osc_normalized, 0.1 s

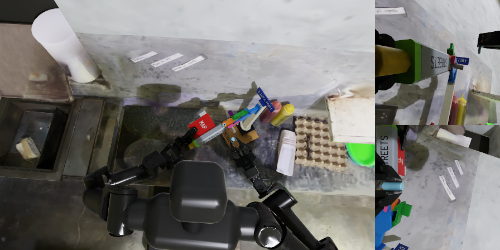R 319 -163 362, 85 52 1, 49 -80 34, 14. L 391 1 241, 71 -64 31, 7 -37 -93, 32. Camera 37 29 1284, 34 2 -94, 8 -100 1

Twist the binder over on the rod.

[0.000, 0.000, 0.000, 0.000, 0.000, 0.000, 1.00, -0.005, 0.011, 0.023, 0.058, -0.090, 0.040, 1.00]
